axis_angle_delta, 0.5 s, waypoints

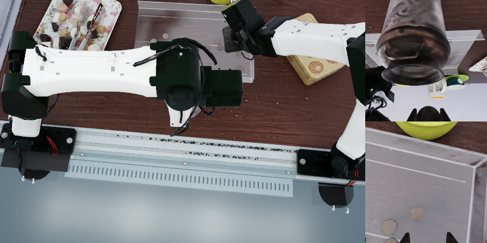R 354 -116 43, 60 11 -79, 26 -96 6, 35. L 136 26 202, 59 4 -81, -4 100 2, 23. Camera -166 5 817, 30 1 -95, 9 -100 2

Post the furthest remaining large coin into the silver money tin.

right position: 1.9 1.9 -1.6; rotation: 0.91 -0.38 -0.14 3.8; gripper: 3.5
left position: -0.1 -1.6 -1.1; rotation: -0.23 -0.76 -0.61 5.1; gripper: 1.9
